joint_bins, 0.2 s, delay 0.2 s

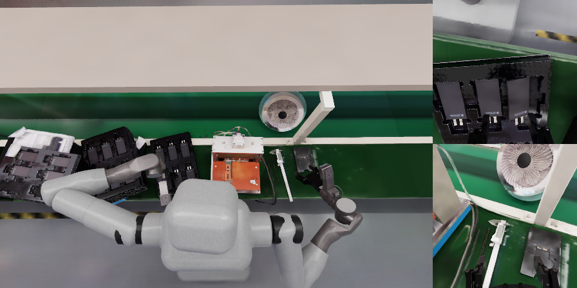R joints -41 16 61 -118 10 24 71, 263 -438 153, 76 32 -57, 38 -93 -1, 70. L joints -83 68 109 -132 24 -11 -72, 238 210 79, 0 0 -100, -21 98 0, 55. Camera -7 -34 1206, 36 1 -93, 0 -100 -1

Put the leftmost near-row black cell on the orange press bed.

128 128 128 128 128 128 128 255 130 131 130 130 132 127 131 204
